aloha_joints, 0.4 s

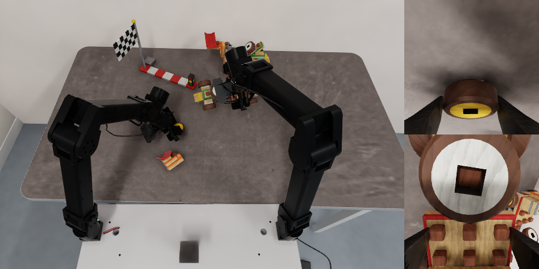R joints 23 106 91 -41 10 -84, 458 -152 169, 55 5 -83, 80 22 55, 77. L joints -28 116 71 -18 16 -148, 384 55 19, 24 -44 -87, 88 47 1, 51. Camera -142 -32 836, 52 -1 -86, 0 -100 1
[-0.480, 2.023, 1.236, -0.315, 0.272, -2.580, 0.58, 0.398, 1.850, 1.581, -0.713, 0.168, -1.471, 0.88]

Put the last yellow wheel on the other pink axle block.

[-0.479, 1.971, 1.277, -0.412, 0.276, -2.582, 0.11, 0.398, 1.850, 1.581, -0.713, 0.168, -1.471, 0.41]
